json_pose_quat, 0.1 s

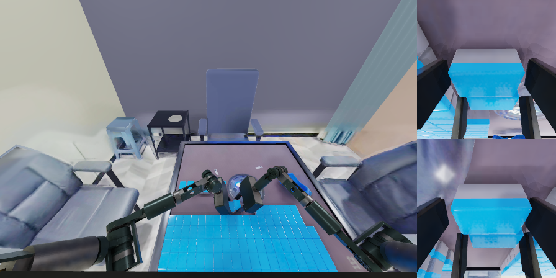R 496 -158 27, 0 41 -91, -100 -1 -1, 65. L 487 -106 26, 1 -40 -92, 100 1 1, 64. Base. Camera 101 -2 769, 80 1 -61, 0 -100 0
{"right": {"position": [0.496, -0.158, 0.027], "rotation": [0.150, -0.694, 0.688, 0.148], "gripper": 0.065}, "left": {"position": [0.487, -0.106, 0.026], "rotation": [0.148, 0.688, 0.697, -0.141], "gripper": 0.064}, "base": [0.000, 0.000, 0.000]}

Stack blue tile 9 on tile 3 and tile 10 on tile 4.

{"right": {"position": [0.496, -0.158, 0.025], "rotation": [0.151, -0.694, 0.688, 0.147], "gripper": 0.045}, "left": {"position": [0.487, -0.107, 0.024], "rotation": [0.150, 0.687, 0.696, -0.143], "gripper": 0.044}}
